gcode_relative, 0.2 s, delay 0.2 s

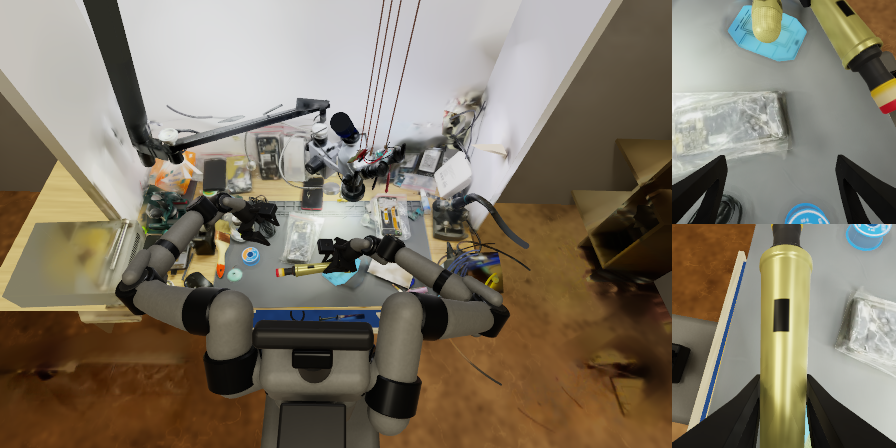R 364 -6 115, -14 68 -72, 98 20 0, 29. L 453 168 156, -18 -64 -75, -96 27 0, 73. Camera -172 -24 1172, 55 -1 -84, 3 -100 3

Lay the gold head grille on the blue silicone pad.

T1 G91 G1 X-1.7 Y37.7 Z-15.1 A0.8 B-0.1 C2.3 S0.0
T2 G91 G1 X0.4 Y4.8 Z1.6 A0.0 B0.0 C0.0 S73.8
